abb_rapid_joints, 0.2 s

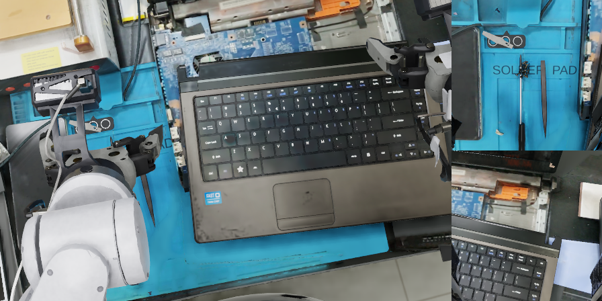R joints -90 -80 93 -126 -78 -3 64, 450 -250 174, 78 10 -61, 13 -99 1, 121. L joints 82 -80 -61 -116 91 30 -78, 398 133 94, 55 1 -84, 0 -100 -1, 121. Camera 239 13 896, 15 -3 -99, -18 -98 0
T_ROB_R: MoveAbsJ [-90.0,-79.6,93.4,-125.6,-77.8,-3.2,64.4], vmax, fine, tool0;
T_ROB_R: g_MoveTo 120.6;
T_ROB_L: MoveAbsJ [82.2,-79.6,-61.1,-115.6,91.2,30.1,-77.8], vmax, fine, tool0;
T_ROB_L: g_MoveTo 120.6;

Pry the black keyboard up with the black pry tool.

T_ROB_L: MoveAbsJ [80.9,-78.4,-52.8,-112.9,94.8,38.3,-80.8], vmax, fine, tool0;
